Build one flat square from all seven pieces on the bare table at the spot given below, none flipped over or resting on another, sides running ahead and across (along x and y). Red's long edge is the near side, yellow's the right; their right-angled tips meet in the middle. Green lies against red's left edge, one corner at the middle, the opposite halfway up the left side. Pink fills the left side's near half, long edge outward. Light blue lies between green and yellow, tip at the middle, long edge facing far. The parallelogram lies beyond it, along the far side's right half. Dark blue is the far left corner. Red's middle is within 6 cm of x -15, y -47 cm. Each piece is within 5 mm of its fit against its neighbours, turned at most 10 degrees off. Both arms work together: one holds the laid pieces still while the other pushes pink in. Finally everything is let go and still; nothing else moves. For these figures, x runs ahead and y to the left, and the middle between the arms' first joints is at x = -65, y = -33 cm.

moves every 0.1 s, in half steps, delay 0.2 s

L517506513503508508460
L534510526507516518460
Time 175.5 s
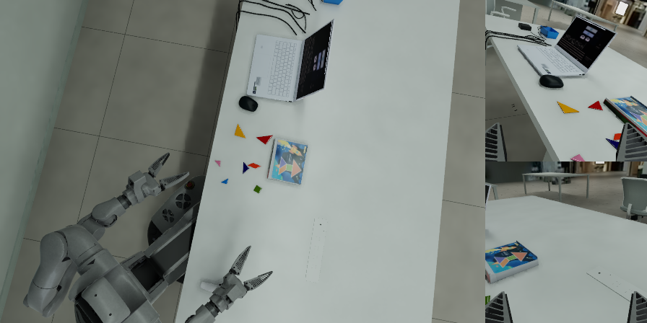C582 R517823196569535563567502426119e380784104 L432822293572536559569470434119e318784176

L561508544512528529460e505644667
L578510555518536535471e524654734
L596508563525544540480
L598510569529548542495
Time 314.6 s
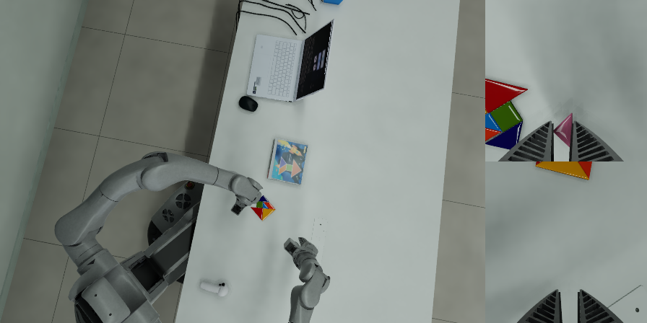C582 R559852209502598520563483576016e514750118 L504861257501600501422500563018e436726267

L507532482500516502500
L500522494500506500500
L498510500
L500502504
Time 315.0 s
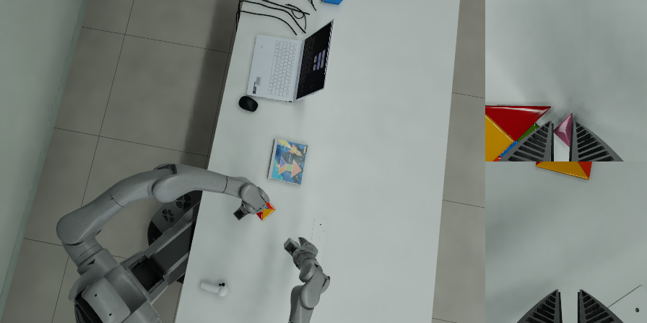C582 R559852209502598520563483576016e514750118 L508866251500600501435499576018e441734260

L501500508
L501500508
L500500506
L500500504
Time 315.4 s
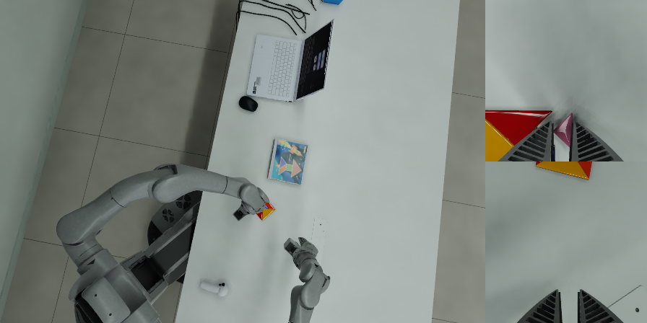C582 R559852209502598520563483576016e514750118 L508866251500600501436499576018e441734260

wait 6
L498504500
L496508498500502502500
L496508498
L496510496
L494508498
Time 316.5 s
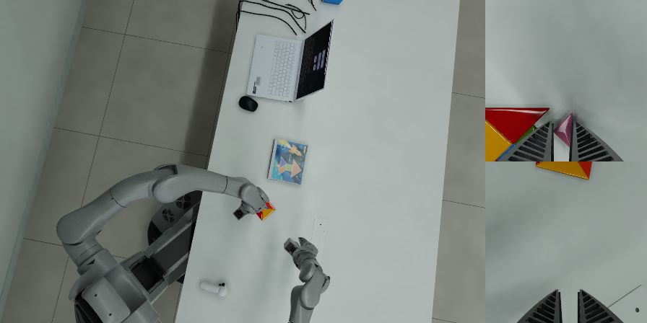C582 R559852209502598520563483576016e514750118 L508867251500600501436499577018e442735259

L494506498
L494504498500502500514
L494504498500502500506
hold
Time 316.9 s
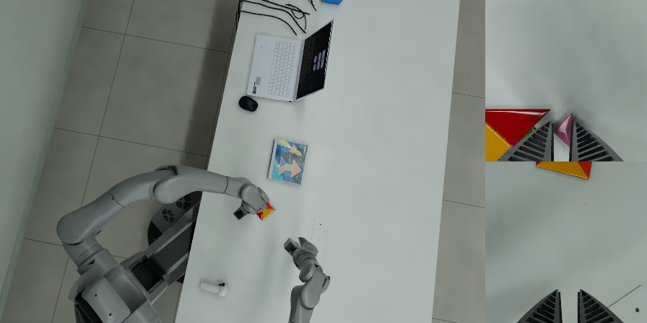C582 R559852209502598520563483576016e514750118 L508868251500600502436499577020e442735259

hold
hold
hold
hold
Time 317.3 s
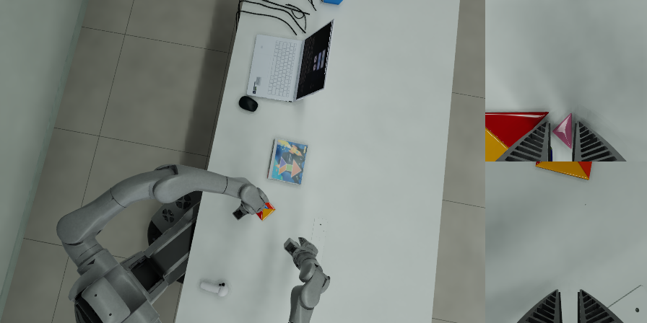C582 R559852209502598520563483576016e514750118 L507868251500600501437499577024e442735259

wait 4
R489498507500484498500
R481498515502466496500
R468500526502442494500 L500482500
R462504531503426492500 L500464500
R452510535505414490500 L493468512500502500500
R447512541509410491500 L486484523500508500500
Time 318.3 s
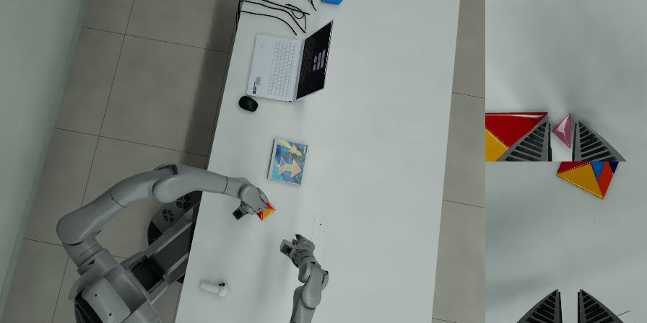C582 R554851214499598522530480593016e515750120 L507865251500600502437499578024e441734260

R443510544511408489500 L482508531500512502489
R443510544511406489500 L480522531498512502489
R441512542513408489500e512526555 L487518515498506500496
R441514540515408487500e510534553 L492508501
